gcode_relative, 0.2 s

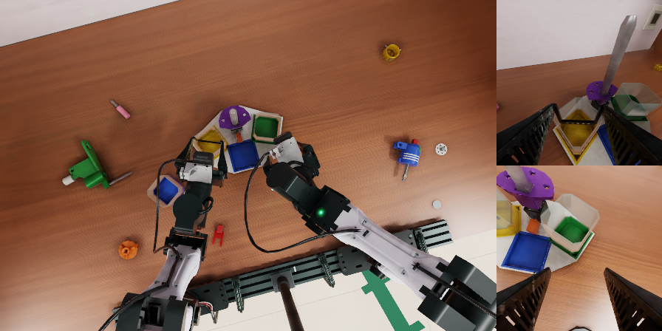R 304 -84 66, 64 3 -76, 18 -98 12, 76. L 367 92 107, 89 -38 -26, -39 -92 1, 70. Camera 263 22 888, 4 -1 -100, -26 -97 0

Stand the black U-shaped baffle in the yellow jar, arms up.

T1 G91 G1 X0.0 Y0.0 Z0.0 A0.0 B0.0 C0.0 S76.3
T2 G91 G1 X-0.4 Y-0.9 Z-5.5 A0.0 B0.0 C0.0 S59.2
